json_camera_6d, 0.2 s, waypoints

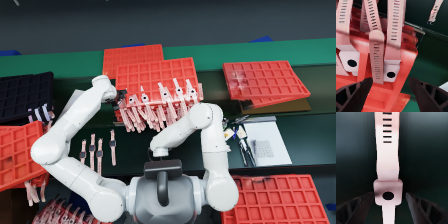R -41 230 1197, 0 26 97, -100 6 -2, 46. L -283 -71 1074, -3 14 99, -93 36 -8, 51. Camera 1165, -2 -52 -86
{"right": {"position": [-0.041, 0.230, 1.197], "rotation": [0.063, 0.964, -0.257, -0.998, 0.060, -0.019], "gripper": 0.046}, "left": {"position": [-0.283, -0.071, 1.074], "rotation": [0.370, 0.922, -0.116, -0.929, 0.363, -0.078], "gripper": 0.051}}

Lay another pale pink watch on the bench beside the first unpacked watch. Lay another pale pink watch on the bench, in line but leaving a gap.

{"right": {"position": [-0.040, 0.225, 1.189], "rotation": [0.063, 0.964, -0.257, -0.998, 0.061, -0.017], "gripper": 0.046}, "left": {"position": [-0.283, -0.072, 1.074], "rotation": [0.369, 0.922, -0.117, -0.929, 0.362, -0.079], "gripper": 0.051}}
